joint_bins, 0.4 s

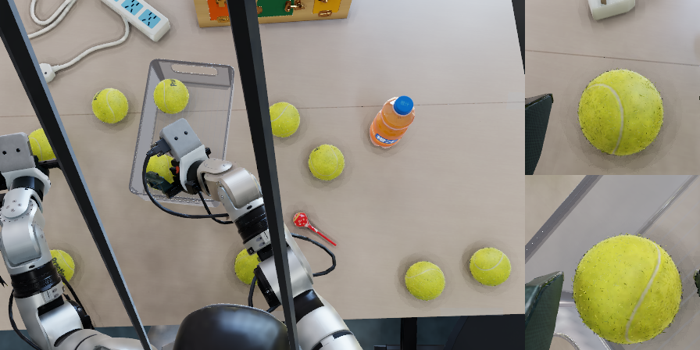R joints -78 21 2 58 15 53 15, 321 188 58, 24 72 -65, 69 -60 -41, 71. L joints -16 47 32 3 -29 55 -10, 320 409 82, 80 30 -52, 32 -95 -4, 82. Camera 98 -16 932, 25 3 -97, 13 -99 0

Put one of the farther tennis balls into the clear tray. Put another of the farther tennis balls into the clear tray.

131 119 134 86 131 163 137 216 127 128 128 129 129 128 127 255
